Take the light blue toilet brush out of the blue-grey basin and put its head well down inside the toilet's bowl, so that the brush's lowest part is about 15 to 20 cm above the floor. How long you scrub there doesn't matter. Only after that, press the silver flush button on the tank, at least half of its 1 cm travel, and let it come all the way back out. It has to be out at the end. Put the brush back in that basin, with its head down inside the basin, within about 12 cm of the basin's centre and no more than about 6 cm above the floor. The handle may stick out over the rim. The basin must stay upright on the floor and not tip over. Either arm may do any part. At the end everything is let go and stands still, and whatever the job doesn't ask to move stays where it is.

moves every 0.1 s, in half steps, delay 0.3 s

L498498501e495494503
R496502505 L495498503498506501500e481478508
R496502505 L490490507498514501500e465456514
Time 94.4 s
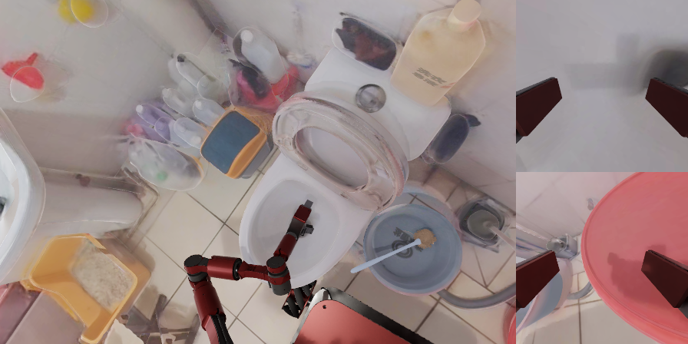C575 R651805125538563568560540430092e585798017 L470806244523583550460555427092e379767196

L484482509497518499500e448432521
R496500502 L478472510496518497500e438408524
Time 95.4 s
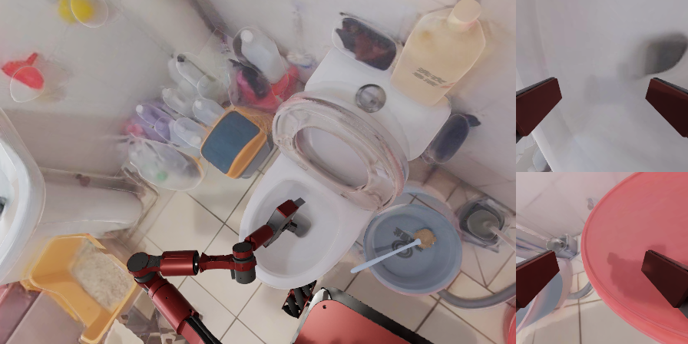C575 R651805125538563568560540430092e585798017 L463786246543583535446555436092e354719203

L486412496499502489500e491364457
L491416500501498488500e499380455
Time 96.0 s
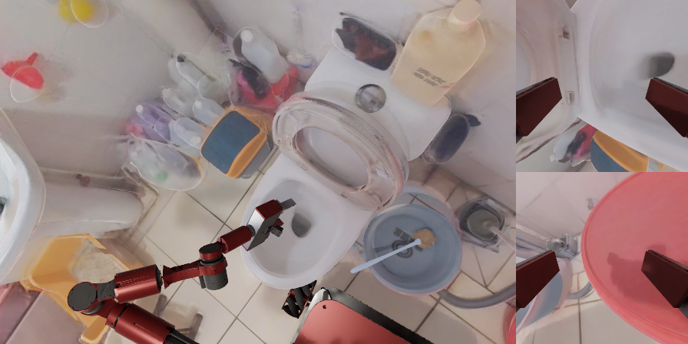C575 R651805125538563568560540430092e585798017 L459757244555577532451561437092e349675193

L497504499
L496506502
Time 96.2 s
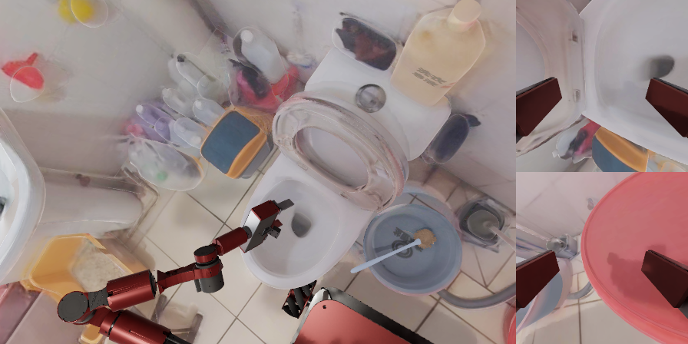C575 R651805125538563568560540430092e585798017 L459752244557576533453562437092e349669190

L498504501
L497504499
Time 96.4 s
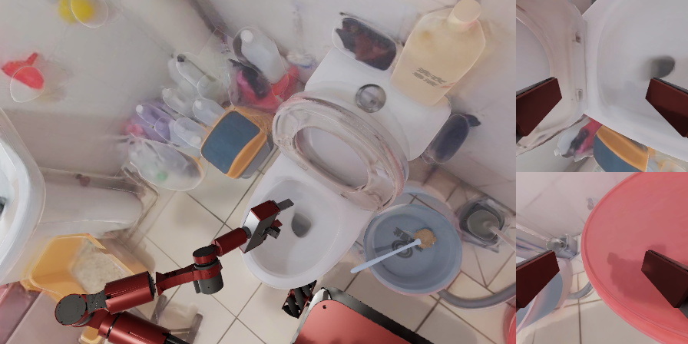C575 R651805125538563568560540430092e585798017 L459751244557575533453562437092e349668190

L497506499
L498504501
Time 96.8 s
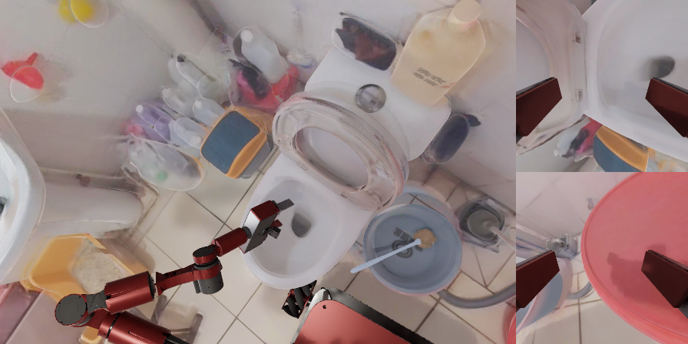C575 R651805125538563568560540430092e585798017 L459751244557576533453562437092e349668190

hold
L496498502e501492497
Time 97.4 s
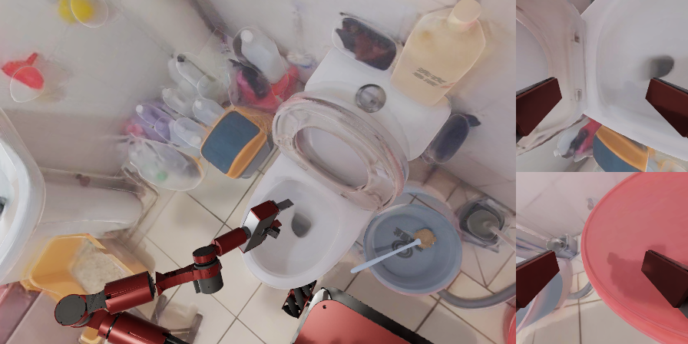C575 R651805125538563568560540430092e585798017 L458751244556576533452562438092e350667189

L480468543525518530500e554422494
L495464541526526536500e572416500
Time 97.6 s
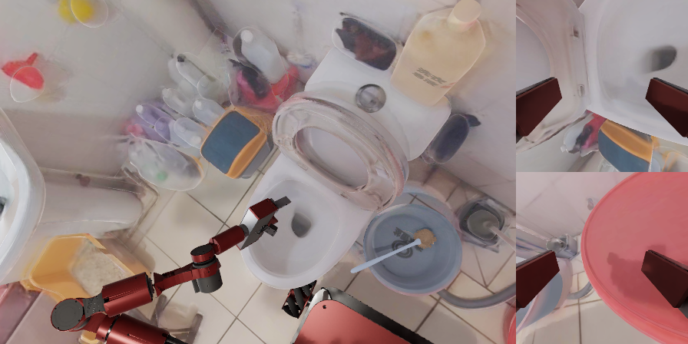C575 R651805125538563568560540430092e585798017 L456749247553577535447563443092e352662188

L517464536526532540500e592414507
L545468526526540540500e610418514
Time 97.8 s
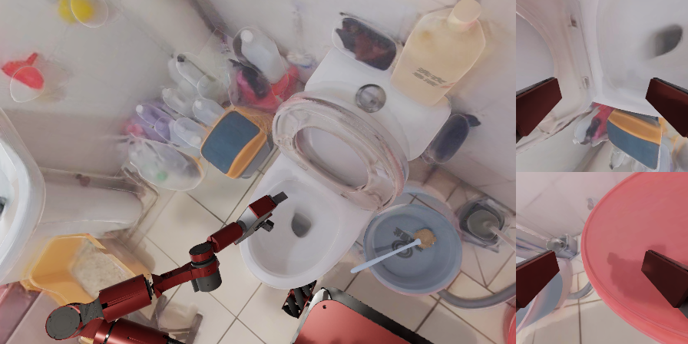C575 R651805125538563568560540430092e585798017 L453746252547579540438562452092e356654187

L578478510524548541500e627426520
L609492491521554539500e642440528
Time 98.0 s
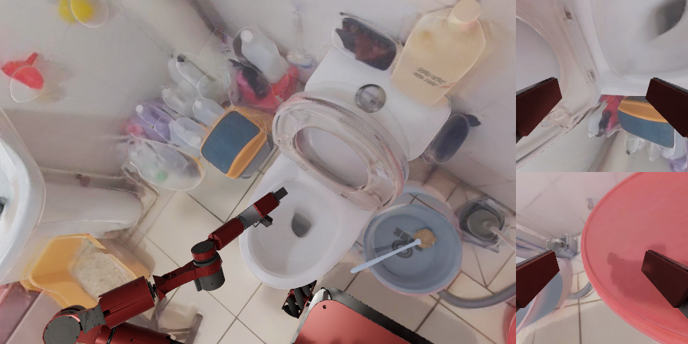C575 R651805125538563568560540430092e585798017 L454742256541580543425557466092e364646187

L637512467518562538500e654456533
L657534441513566536500e662476536
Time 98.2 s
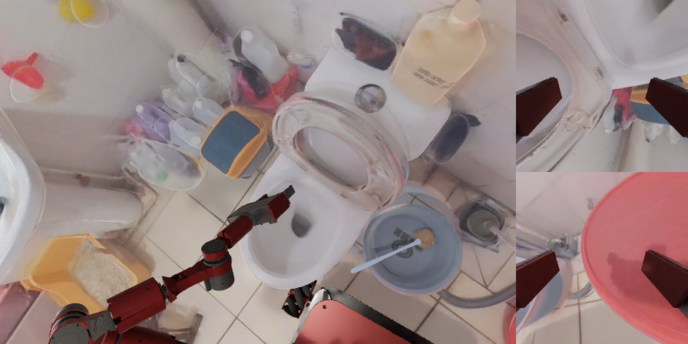C575 R651805125538563568560540430092e585798017 L462737259535582546411544490092e380636190

L667556410505570531500e664494535
L666574381501570527500e658512533
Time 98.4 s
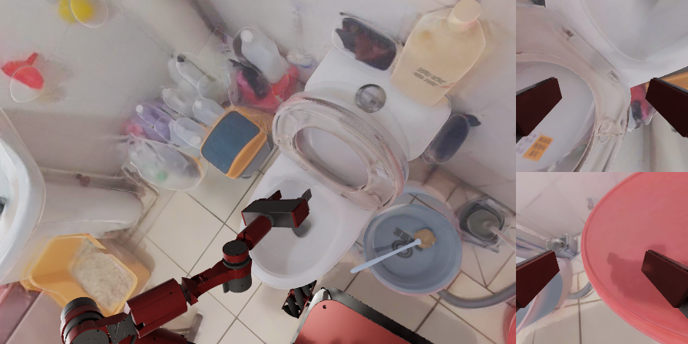C575 R651805125538563568560540430092e585798017 L472737257534583545406534507092e391631192

L655582358498568522500e651526528
L636586343493566517500e638536521
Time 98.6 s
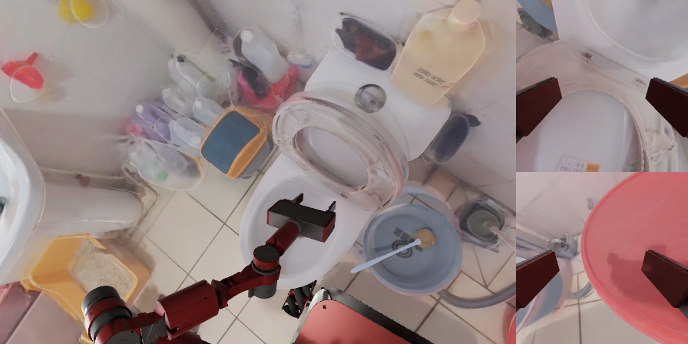C575 R651805125538563568560540430092e585798017 L489741250533585540408521533092e408629195

L615582338489560513500e622542516
L591570344487552509500e604544512
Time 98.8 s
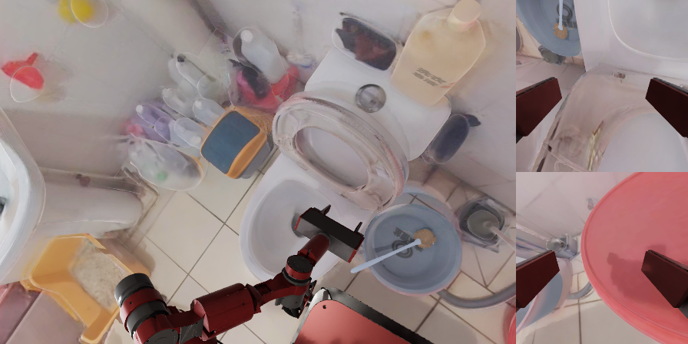C575 R651805125538563568560540430092e585798017 L507749237535588531418513556092e424631198

L568556364489542506500e581538507
L543540395490528503500e559530505
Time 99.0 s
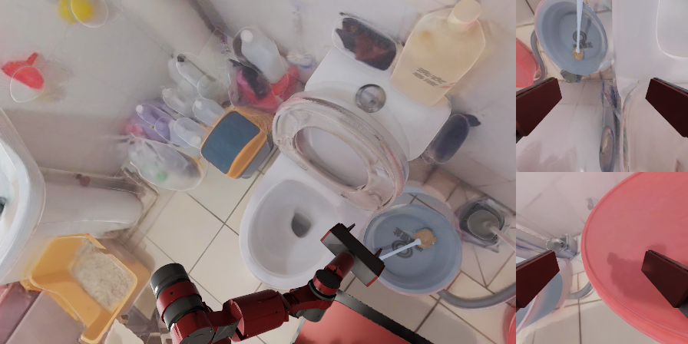C575 R651805125538563568560540430092e585798017 L520757220536591520433510574092e438634201

L523522438494516501500e533518503
L508508477498506501500e512508501
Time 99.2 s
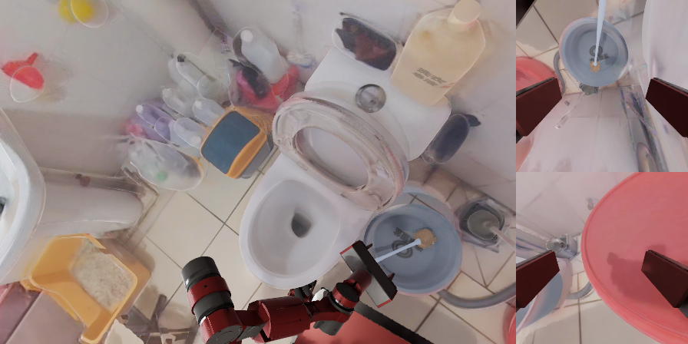C575 R651805125538563568560540430092e585798017 L529764205536593510447511584092e448638202

L503502496
hold
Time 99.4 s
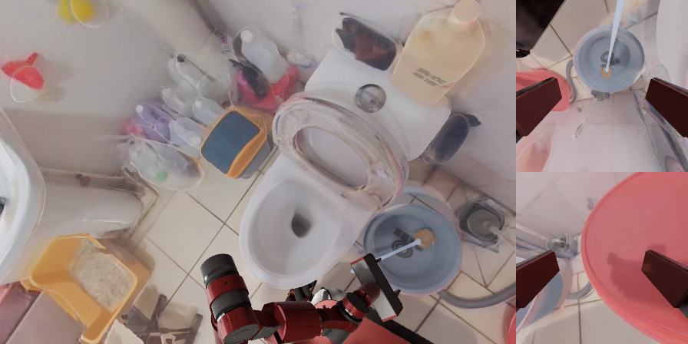C575 R651805125538563568560540430092e585798017 L533767195536593504455513588092e453641202

hold
hold
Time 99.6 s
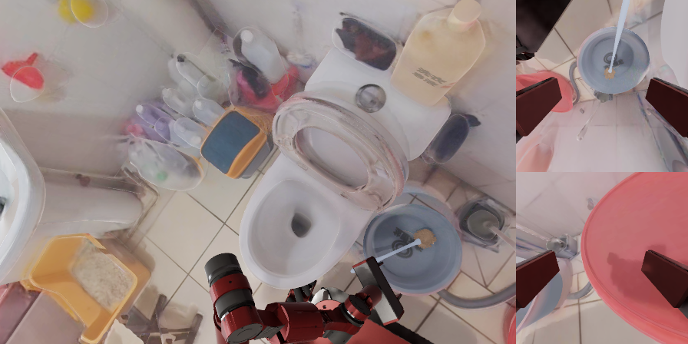C575 R651805125538563568560540430092e585798017 L534768194536593503456514589092e454642202

L502524508500500504500e517516507
L511588528501502515500e562560519
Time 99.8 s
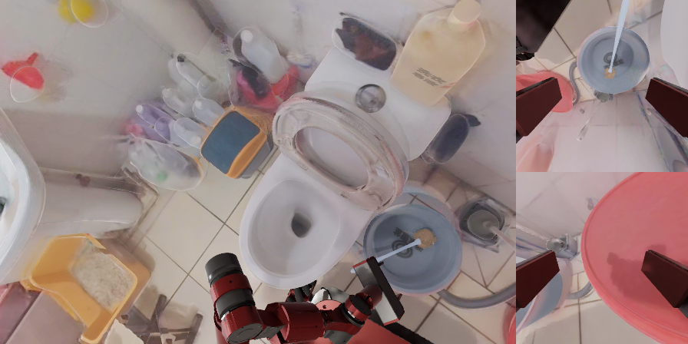C575 R651805125538563568560540430092e585798017 L534768194536593503456514589092e455643202

L514664538503504526500e609616525
L508716528504508532500e635658518
L500726504504514532500e630674501
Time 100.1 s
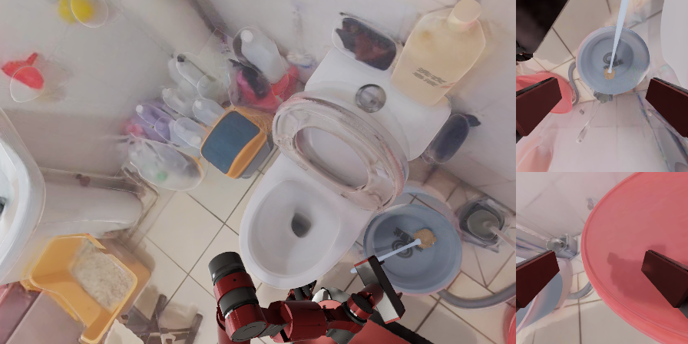C575 R651805125538563568560540430092e585798017 L535772195533594503457512589092e458646203

L495694482503516528500e603658485
L494626476501510518500e563606482
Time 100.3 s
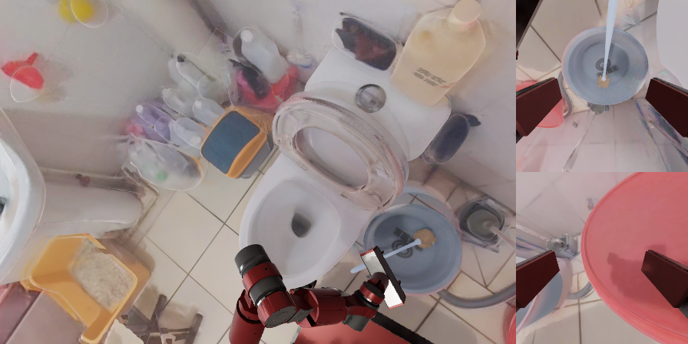C575 R651805125538563568560540430092e585798017 L537791200524597505457506590092e470659206

L496552484499504507500e527542490
L500510496
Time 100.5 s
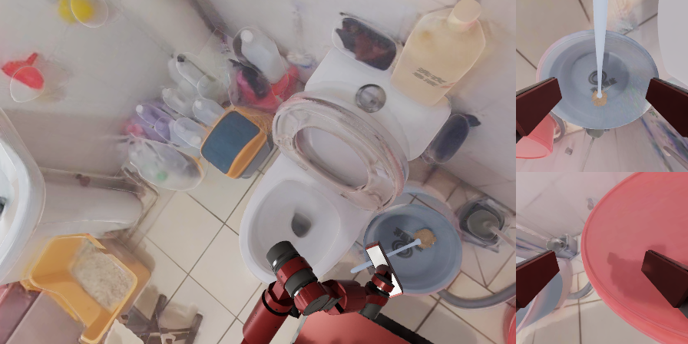C575 R651805125538563568560540430092e585798017 L537814201513599505462500592092e483675206

hold
hold
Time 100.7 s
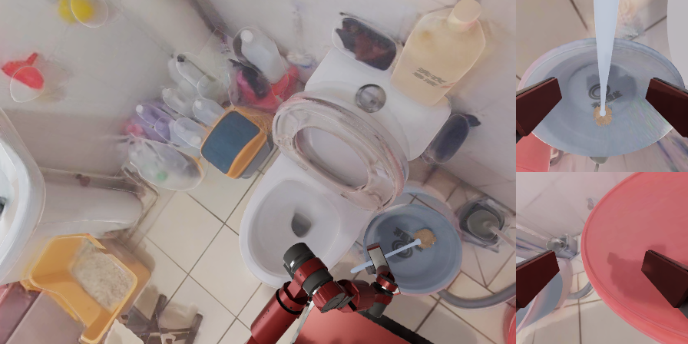C575 R651805125538563568560540430092e585798017 L536825198507600505465498594092e489685204

hold
L506528506e505528502
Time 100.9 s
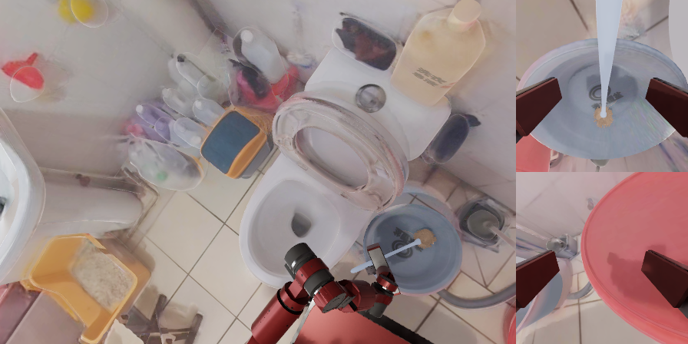C575 R651805125538563568560540430092e585798017 L536826198507600505465498594092e489686204

L514582513e516578500
L512594509e517590498
L503550496e510546497
L500512496
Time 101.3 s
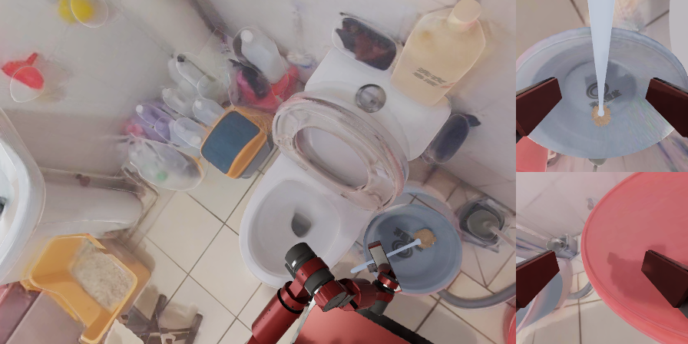C575 R651805125538563568560540430092e585798017 L538829200508600506464497593092e490690204

hold
hold
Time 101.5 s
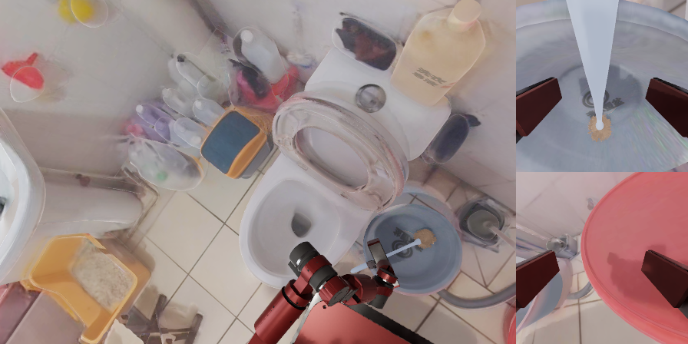C575 R651805125538563568560540430092e585798017 L538839200507600505464498593092e491698204

hold
L500502500500498500460
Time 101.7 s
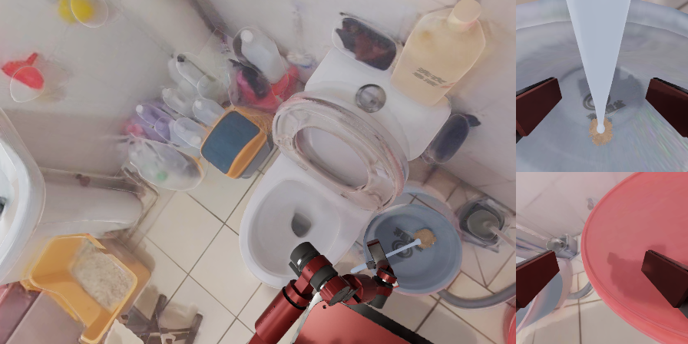C575 R651805125538563568560540430092e585798017 L537839200507600505464498593092e491699204

L500504500500500500460
L502504499500500500460
L500502500500500500460
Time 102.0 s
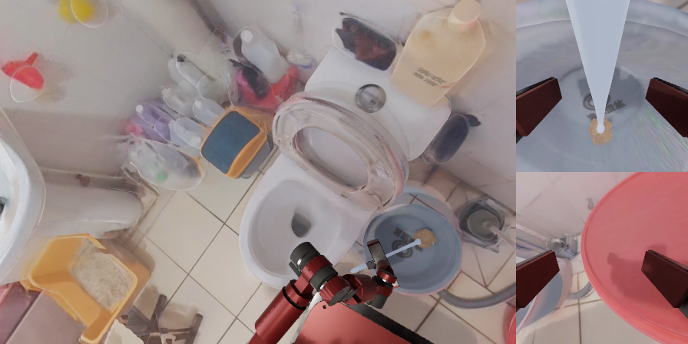C575 R651805125538563568560540430092e585798017 L538839200507600505464498593080e491699204

L500500500500500500462
L500500500500500500477
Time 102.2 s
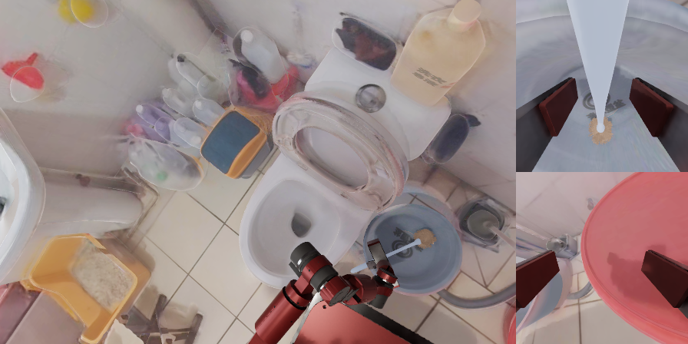C575 R651805125538563568560540430092e585798017 L538839200507600505464498593047e491699204

L500500500500500500481
L500500500500498500481
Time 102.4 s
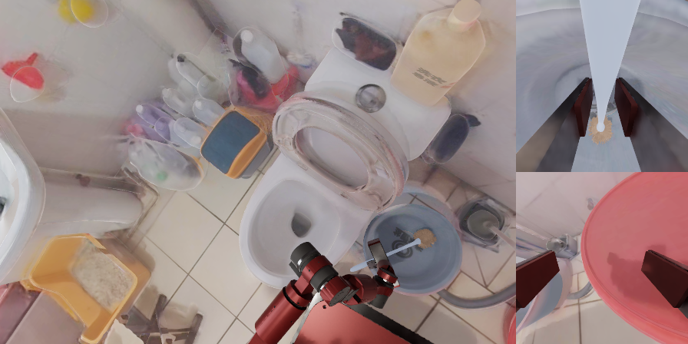C575 R651805125538563568560540430092e585798017 L538839201507600505464498593022e492699204

L499486503500496500481e495488503
L492444506499490503490e480456513
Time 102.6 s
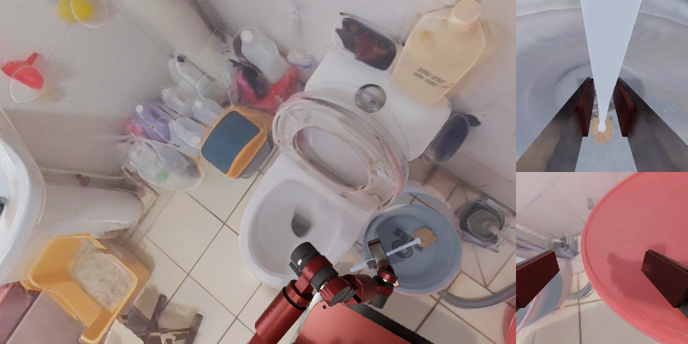C575 R651805125538563568560540430092e585798017 L538839201507600505465498594020e492699204

L485388506498482505490e461414521
L475334504498476505490e438376524
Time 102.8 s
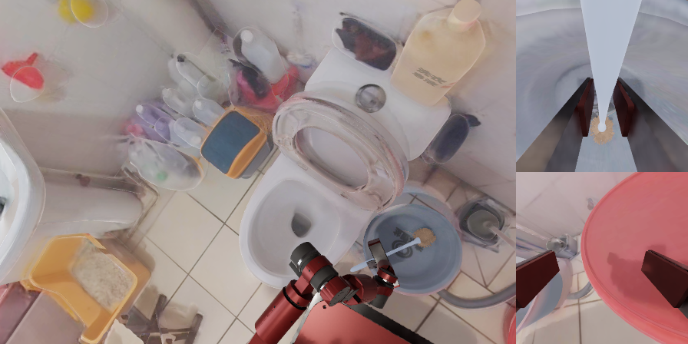C575 R651805125538563568560540430092e585798017 L538839200507600505464498593020e491698204

L460292490498478505490e416350518
L443264474501482506490e395334504
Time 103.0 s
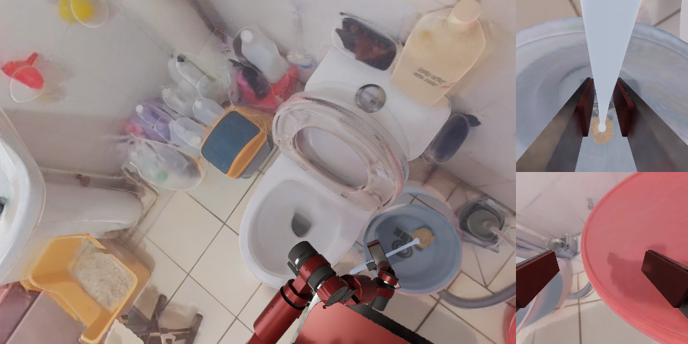C575 R651805125538563568560540430092e585798017 L537832200505600505461498592020e489693205

L421252458505488509490e380334487
L397258448509496509490e367344472
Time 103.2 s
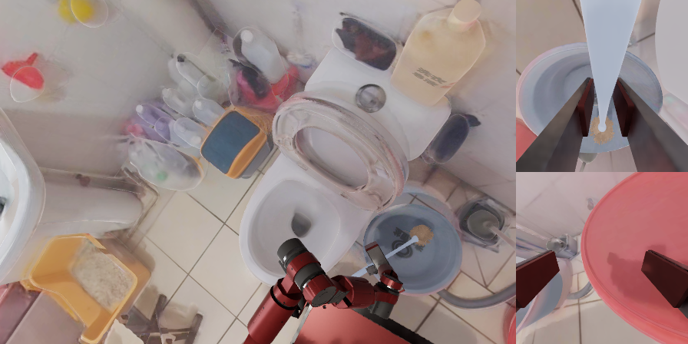C575 R651805125538563568560540430092e585798017 L532807199501600504451497587020e479675208

L380284446515502508490e364362457
L372316455522504507490e368386448
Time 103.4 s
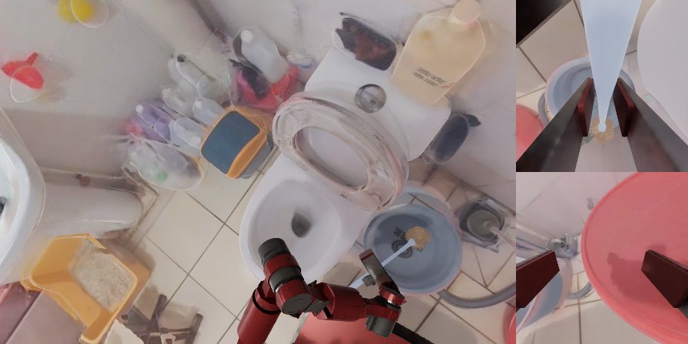C575 R651805125538563568560540430092e585798017 L526788196498600505448495585020e470662207

L380356467524506507490e384414449
L402400478522506507490e411442457
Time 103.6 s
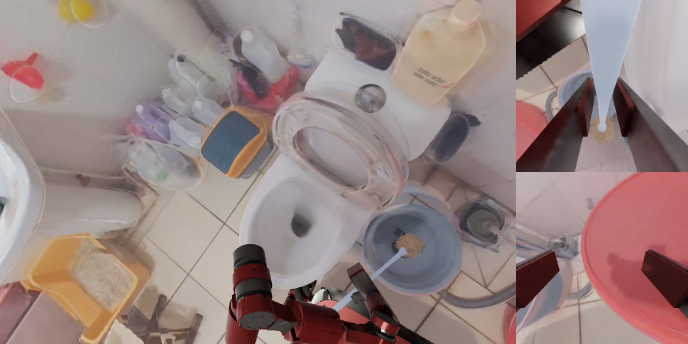C575 R651805125538563568560540430092e585798017 L514763190494599509447490584020e456646204

L440444489513504502490e445468473
L478478498e476488490
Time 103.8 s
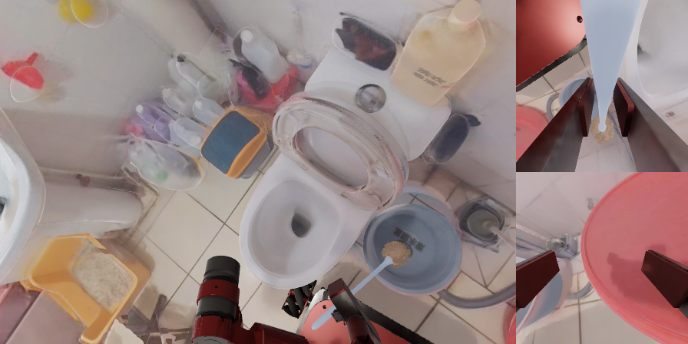C575 R651805125538563568560540430092e585798017 L500745185492598517449481584020e443635199

L498494501
hold
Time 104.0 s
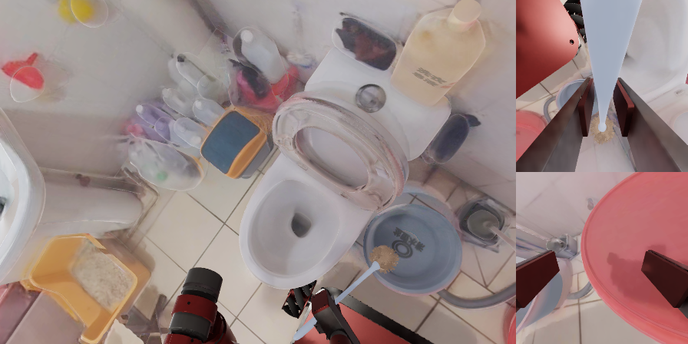C575 R651805125538563568560540430092e585798017 L489736182490597524452474584020e435630195

hold
hold
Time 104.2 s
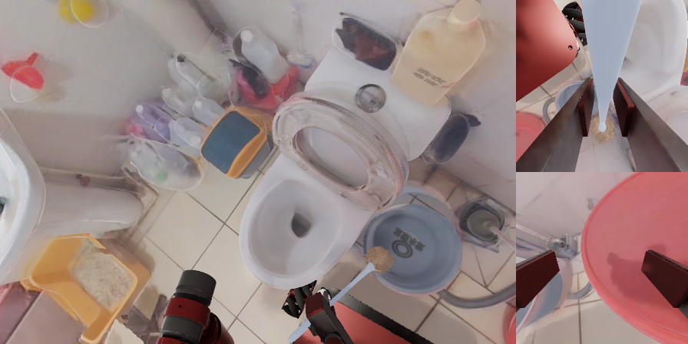C575 R651805125538563568560540430092e585798017 L489735183490597524452474584020e433629194

L459490538502488508490e472502506
L363472601503464526490e401510519
L289464618495450537490e352524525
L319476572488460529490e373528518
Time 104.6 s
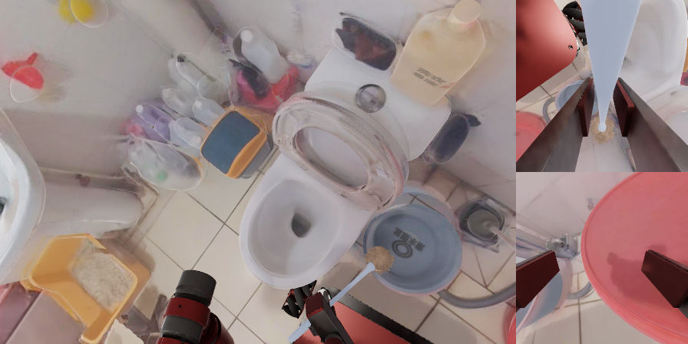C575 R651805125538563568560540430092e585798017 L487735184488596524451473583020e431629195

L419490523492482511490e443516508
L486498503
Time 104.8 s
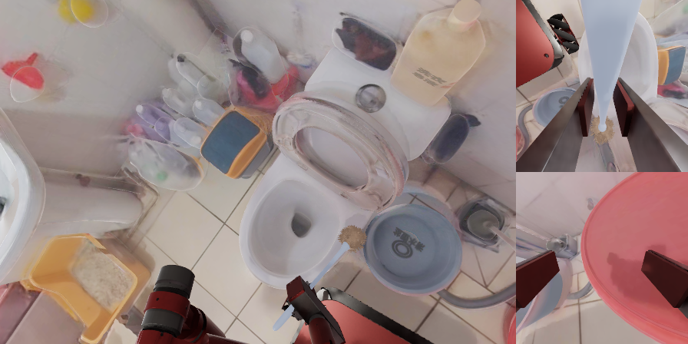C575 R651805125538563568560540430092e585798017 L470731196474594522443466575020e421631197

hold
hold
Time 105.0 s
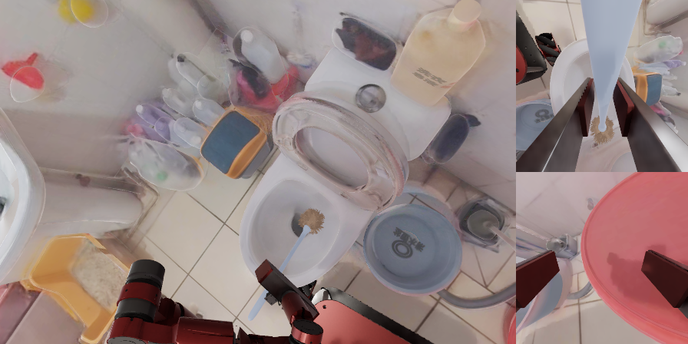C575 R651805125538563568560540430092e585798017 L454729202464592515437464569020e409633199

hold
L501518506495500503490e508510511
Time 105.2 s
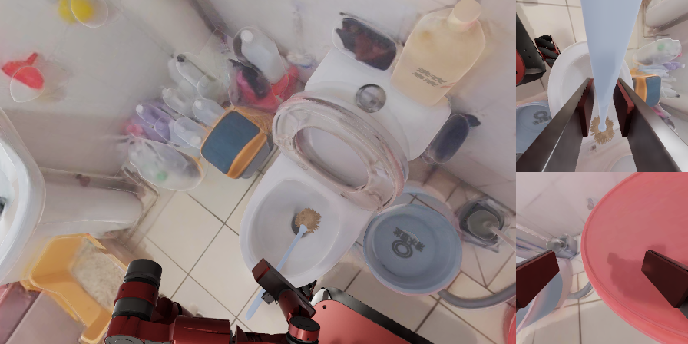C575 R651805125538563568560540430092e585798017 L453729202463592514437464569020e408633199

L502566524480502506490e523536542
L492624540465502510490e537570573
L470668546457502514490e543596588
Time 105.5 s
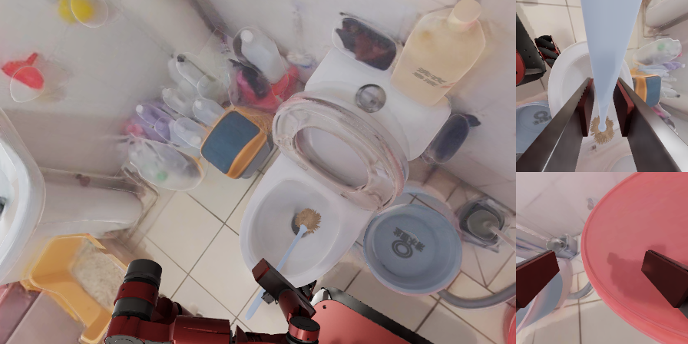C575 R651805125538563568560540430092e585798017 L453729202463592514437464569020e409634200

L447682537460504515490e538610584
L435664523466504514490e530602568
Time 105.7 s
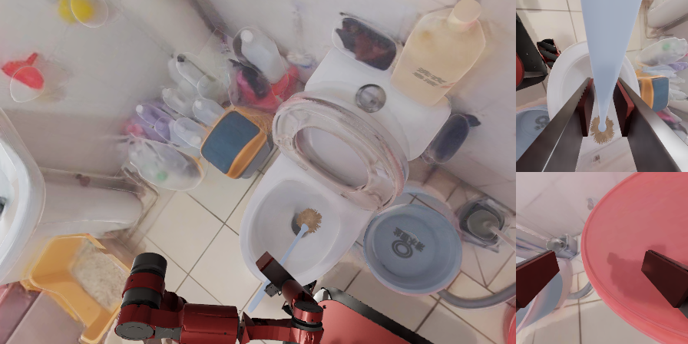C575 R651805125538563568560540430092e585798017 L454738206461592505438469573020e412639204

L448608510478502510490e517570541
L478544501491500505490e507530517
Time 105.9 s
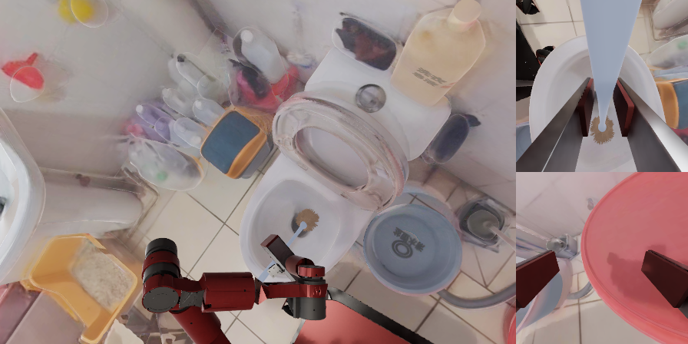C575 R651805125538563568560540430092e585798017 L450756211456590492441478578020e416649213

L495508498
hold
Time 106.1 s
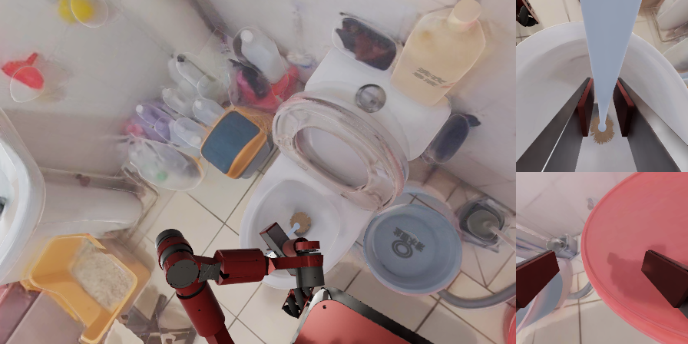C575 R651805125538563568560540430092e585798017 L443772212452586483443484581020e419658220

hold
hold
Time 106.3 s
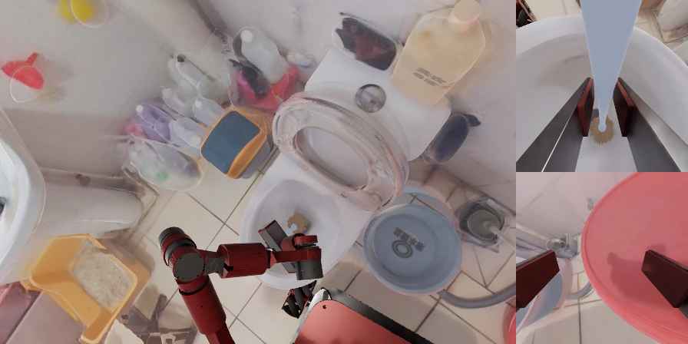C575 R651805125538563568560540430092e585798017 L442775212451585481443486581020e419661221

hold
L513478500504498498490e498486492
L539422493517496493490e489448472
L560358481530496488490e474410443
L557322467540496485490e462392421
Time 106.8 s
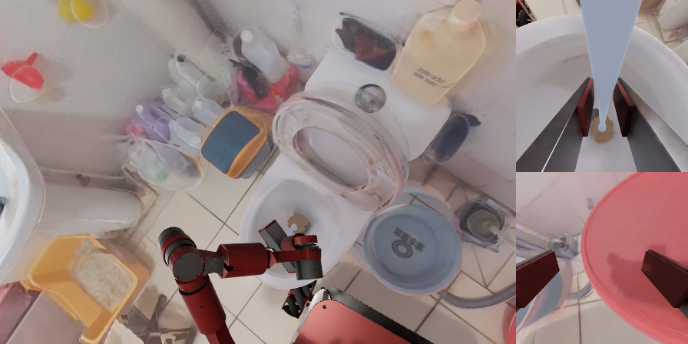C575 R651805125538563568560540430092e585798017 L443774213452586482443485581020e419659220

L535322456543498486490e455394408
L513354457537500489490e457416416
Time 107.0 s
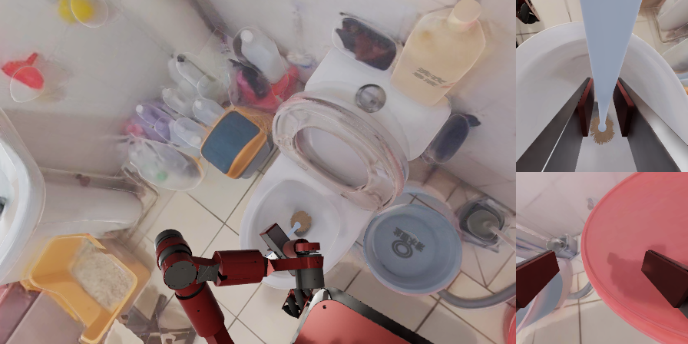C575 R651805125538563568560540430092e585798017 L447764212455588487441481578020e417654217

L502408470526500493490e471448443
L498464488512500496490e488480477
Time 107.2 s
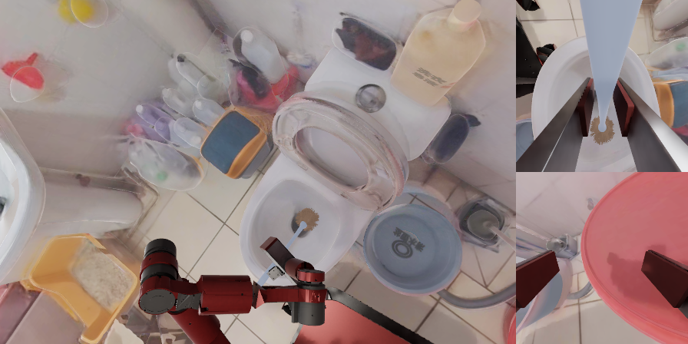C575 R651805125538563568560540430092e585798017 L453745207459591500438472574020e413643208

L499494498
hold
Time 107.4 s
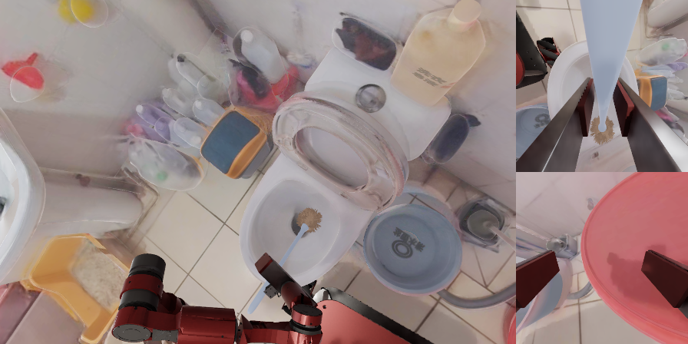C575 R651805125538563568560540430092e585798017 L454731203463592512437466570020e409635201

hold
hold
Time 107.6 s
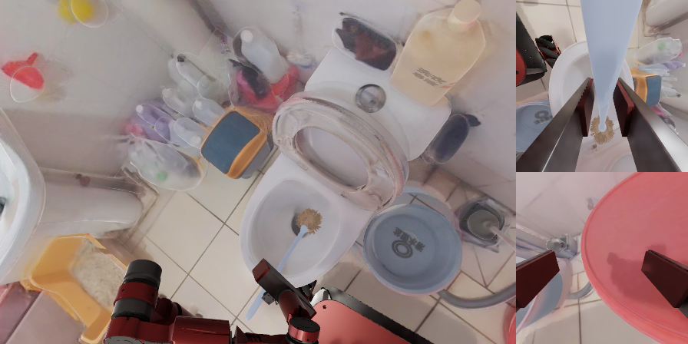C575 R651805125538563568560540430092e585798017 L454729202464592514437464569020e408633198

L548504488505508493490e534490495
L651518446512530475490e603476485
L715534389508550464490e650472474
L668534382498544471490e625484476
